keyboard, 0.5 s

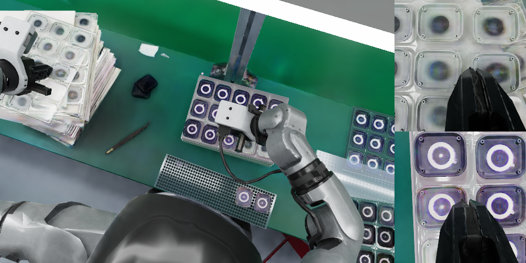R 80 666 151, -43 90 12, 29 1 96, 1. L -289 537 243, 18 85 50, 94 0 -34, 1. Camera 720, 0 98 22, 100 0 0

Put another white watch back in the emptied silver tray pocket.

R> r17 x1 L> d4 r19 s1 i2 e3 x1
